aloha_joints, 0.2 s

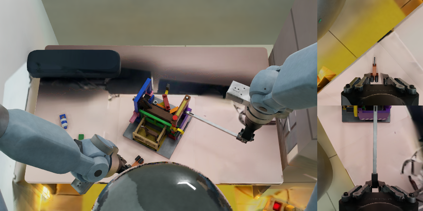R joints 66 65 -145 107 102 -20 -9, 384 -279 146, 0 1 -100, 82 -57 -1, 14. L joints -40 -70 121 -109 66 -4 23, 371 58 57, 22 -26 -94, 77 64 0, 24. Camera 5 8 1215, 43 -5 -90, -11 -99 0
[-0.705, -1.229, 2.117, -1.906, 1.151, -0.065, 0.394, 0.23, 1.144, 1.139, -2.526, 1.870, 1.782, -0.343, -0.152, 0.13]

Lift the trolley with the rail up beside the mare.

[-0.697, -1.230, 2.114, -1.900, 1.146, -0.063, 0.397, 0.25, 1.144, 1.139, -2.526, 1.870, 1.782, -0.343, -0.152, 0.00]
